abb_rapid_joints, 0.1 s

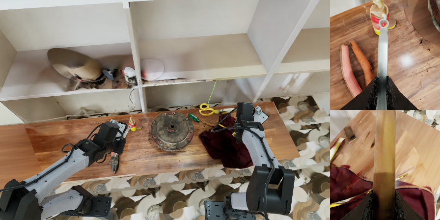R joints -4 81 55 -32 28 37, 336 -415 129, 42 -51 -75, -77 -64 0, 24. L joints -29 65 39 -28 -7 -10, 268 179 101, 56 -18 -81, -31 -95 0, 12. Camera -128 -43 963, 55 2 -83, 4 -100 -1
T_ROB_R: MoveAbsJ [-4.1,81.5,55.0,-31.8,28.0,37.1], vmax, fine, tool0;
T_ROB_R: g_MoveTo 23.9;
T_ROB_L: MoveAbsJ [-29.4,65.4,39.0,-28.0,-7.0,-9.5], vmax, fine, tool0;
T_ROB_L: g_MoveTo 12.3;

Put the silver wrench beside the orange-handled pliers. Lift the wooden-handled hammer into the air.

T_ROB_R: MoveAbsJ [10.0,73.1,51.9,-35.2,33.9,38.9], vmax, fine, tool0;
T_ROB_R: g_MoveTo 0.0;
T_ROB_L: MoveAbsJ [-23.4,54.9,36.9,-37.3,-5.1,-7.7], vmax, fine, tool0;
T_ROB_L: g_MoveTo 0.0;
